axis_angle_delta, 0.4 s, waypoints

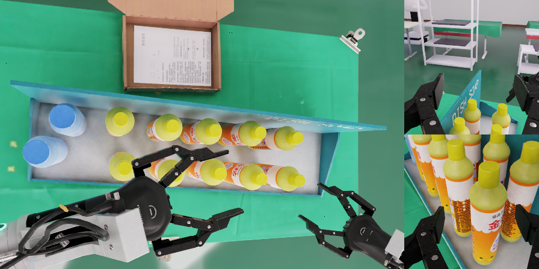R 334 -236 232, 57 75 -33, 79 -61 -1, 76. L 411 21 449, 22 -98 0, -98 -22 0, 76. Camera 464 180 889, 2 -26 -96, -3 -96 26

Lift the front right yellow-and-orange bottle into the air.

right position: -0.1 -1.7 -2.7; rotation: -0.23 0.08 -0.97 3.0; gripper: 7.5
left position: 0.0 0.1 0.0; rotation: 0.08 -0.16 0.98 0.2; gripper: 7.6
